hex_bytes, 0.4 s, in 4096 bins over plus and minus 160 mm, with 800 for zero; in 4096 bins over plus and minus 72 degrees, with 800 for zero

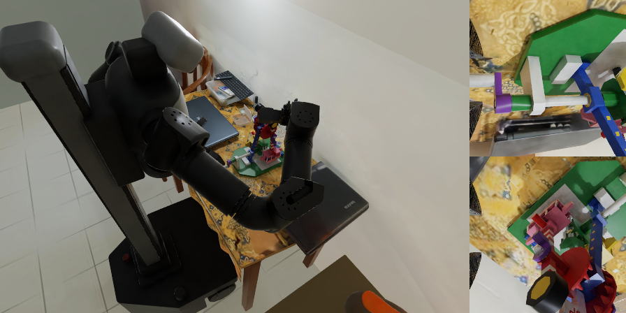R 217 744 760, 6 89 45, 19 -45 87, 37. L -58 926 786, 81 44 -40, 25 -86 -44, 42. Camera 959, 0 74 67, 100 0 0

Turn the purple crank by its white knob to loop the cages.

8008008008008008009648048008568007FB800A15
